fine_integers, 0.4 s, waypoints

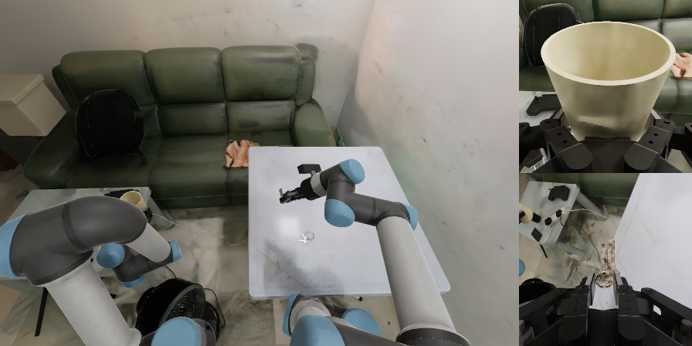R 419 -92 512, 19 58 -79, 38 -79 -49, 22. L 482 539 368, 87 14 -48, 11 -99 -8, 80. Camera -43 27 1259, 62 -2 -78, -4 -100 0
41907,-9181,51234,-24950,-4200,-3948,2162,48175,53911,36820,-25921,-814,-15344,7976

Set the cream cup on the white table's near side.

41916,-9184,51234,-24937,-4177,-3959,1156,50863,36835,39856,-24428,4276,-16093,3976
